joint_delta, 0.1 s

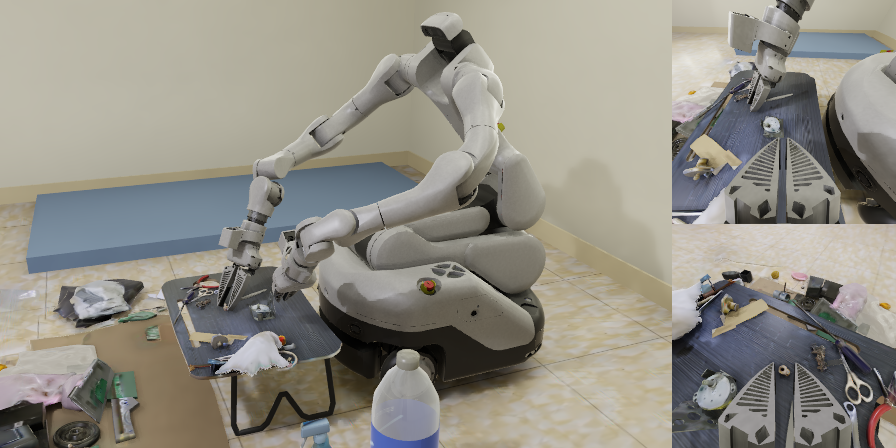R joints -7 -25 -59 -74 62 -52 -16, 627 -38 18, 45 26 -86, 49 -87 0, 32. L joints 6 52 63 -74 -25 3 -62, 513 120 91, 4 -68 -73, -100 -6 0, 10. Base. Camera 959 1651 872, -34 -88 -34, -93 36 0

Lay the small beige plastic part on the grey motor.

R500497498498496505504481 L500500500500500500500499 B500500500
